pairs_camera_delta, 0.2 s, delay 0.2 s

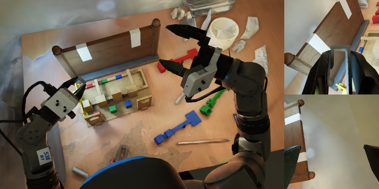R 54 -101 447, -88 -41 24, 9 -64 -76, 82. L -166 -29 558, 47 -70 54, 67 68 29, 23. Camera 687, 0 -34 -94

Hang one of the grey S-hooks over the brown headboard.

R: position x=-45 y=+21 z=-3 rotation rx=+15.2 ry=+5.6 rz=-12.8 | L: position x=+27 y=+24 z=-4 rotation rx=+8.3 ry=-0.6 rz=+17.8 grip=-23
